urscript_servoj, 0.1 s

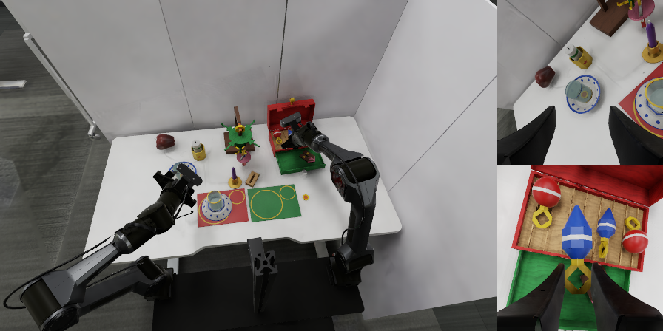R joints 16 114 -80 -20 31 10, 484 -215 122, 54 -4 -84, 30 -93 23, 25. L joints -47 54 -35 49 42 -21, 260 206 243, 79 -5 -61, -47 -69 -55, 50. Camera -181 10 975, 55 -2 -84, -7 -100 -1
servoj([0.2831, 1.9882, -1.3900, -0.3536, 0.5354, 0.1797]) # right
rq_move(191) # right
servoj([-0.8149, 0.9422, -0.6089, 0.8591, 0.7249, -0.3707]) # left
rq_move(127) # left

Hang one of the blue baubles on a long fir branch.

servoj([0.4425, 1.7759, -1.1402, -0.6118, 0.5235, 0.1234]) # right
rq_move(255) # right
servoj([-1.0863, 0.6437, -0.4125, 1.0927, 0.7278, -0.9114]) # left
rq_move(125) # left
